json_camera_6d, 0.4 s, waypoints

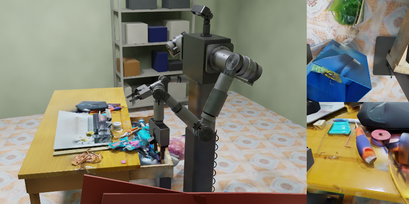R -173 -24 2303, -88 45 -16, -32 -31 89, 80. L 27 245 1521, 1 94 34, -36 -31 88, 80. Camera 855, 0 -94 -34
{"right": {"position": [-0.173, -0.024, 2.303], "rotation": [-0.354, -0.836, -0.420, -0.323, -0.312, 0.893], "gripper": 0.080}, "left": {"position": [0.027, 0.245, 1.521], "rotation": [-0.932, 0.128, -0.340, -0.364, -0.310, 0.878], "gripper": 0.080}}

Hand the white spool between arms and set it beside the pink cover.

{"right": {"position": [-0.172, -0.001, 2.270], "rotation": [-0.381, -0.823, -0.421, -0.302, -0.319, 0.898], "gripper": 0.080}, "left": {"position": [0.027, 0.245, 1.521], "rotation": [-0.932, 0.128, -0.340, -0.364, -0.310, 0.878], "gripper": 0.080}}
